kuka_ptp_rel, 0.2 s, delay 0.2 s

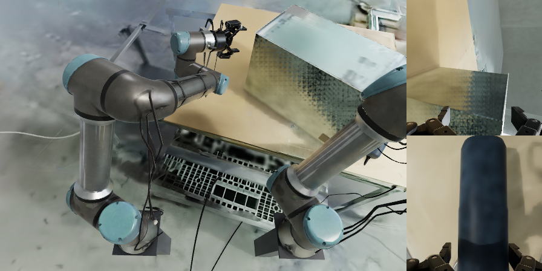R joints 29 -68 111 -147 -84 -23, 432 -760 53, 20 -15 -97, 60 80 0, 80. L joints 60 -57 90 -192 -116 94, 716 -95 315, 51 -80 -32, 25 -22 94, 88. Camera -119 48 933, 51 1 -86, 2 -100 0

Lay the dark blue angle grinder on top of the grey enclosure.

R: PTP_REL {A1 0.18, A2 0.02, A3 0.03, A4 -0.05, A5 0.14, A6 0.06}
R: GRIP(25.6)
